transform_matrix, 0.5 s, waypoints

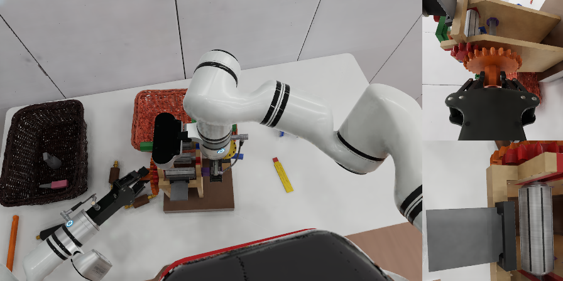R 339 -21 169, 0 -1 -100, 98 -17 0, 12. L 362 142 167, 56 -82 -9, -12 2 -99, 25. Camera 112 38 792, 44 -10 -89, -21 -98 0
right matrix: 0.174 0.985 0.000 0.339 0.985 -0.174 -0.015 -0.021 -0.014 0.003 -1.000 0.169; gripper: 0.012
left matrix: -0.818 -0.120 0.563 0.362 -0.569 0.025 -0.822 0.142 0.084 -0.993 -0.088 0.167; gripper: 0.025

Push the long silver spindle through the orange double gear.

right matrix: 0.174 0.985 0.003 0.340 0.985 -0.174 -0.012 -0.019 -0.011 0.005 -1.000 0.169; gripper: 0.026
left matrix: -0.818 -0.120 0.562 0.362 -0.568 0.025 -0.822 0.142 0.085 -0.992 -0.089 0.167; gripper: 0.021
